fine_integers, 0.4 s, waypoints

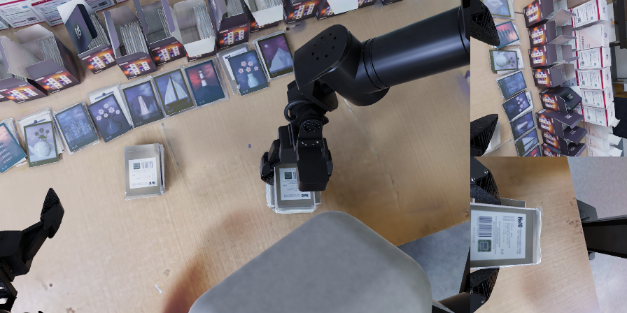R 234 -123 83, -42 13 -90, 28 96 1, 83. L 369 349 234, 77 -19 -61, -25 -97 -2, 92. Camera 187 21 1020, 15 -5 -99, -32 -95 0
23450,-12317,8254,-3760,-26632,-1027,8269,36936,34935,23360,27086,-3600,13436,9240

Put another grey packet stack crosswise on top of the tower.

23447,-12422,8254,-3744,-26626,-1015,9240,36936,34935,23360,27086,-3599,13436,9240
